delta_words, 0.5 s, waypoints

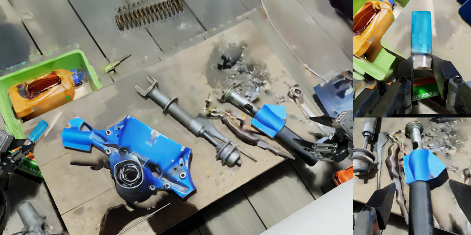R 290 850 281, -56 67 48, 65 0 76, 66. L -372 954 278, 33 77 55, 86 0 -51, 22. Camera 967, 0 94 34, 100 0 0

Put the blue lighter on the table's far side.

R left 14 down 47 away 9 tipaway 0 close 1 L left 1 down 2 tipaway 0 open 14
